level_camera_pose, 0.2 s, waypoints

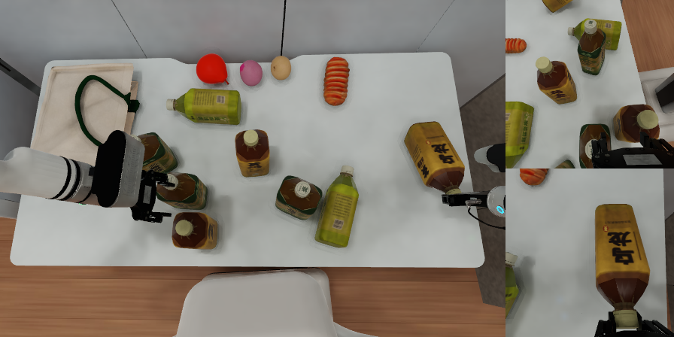R 422 741 122, -3 98 20, 100 1 9, 30. L -192 610 101, 40 92 1, -7 4 -100, 53. Camera 848, -4 97 25, 100 4 0
R605685281497598520600501509030 L452653275540592501493504400053

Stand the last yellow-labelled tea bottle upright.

R605672288498598521600500510001 L449651291528595512494514401054
